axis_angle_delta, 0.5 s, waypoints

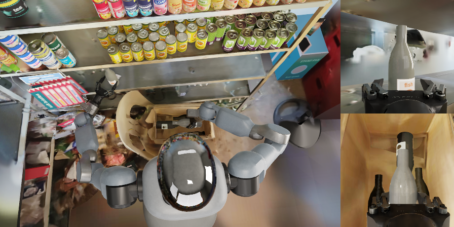R 370 -90 -433, 6 32 -94, 100 -7 4, 57. L 633 346 -230, 81 -58 7, -58 -82 0, 81. Camera -9 31 951, 31 -1 -95, -9 -100 -2

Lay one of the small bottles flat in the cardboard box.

right position: -0.2 -0.6 -3.0; rotation: -0.85 0.51 0.12 4.0; gripper: 1.6
left position: 0.7 -0.5 0.1; rotation: 0.07 0.44 -0.90 0.2; gripper: 7.9
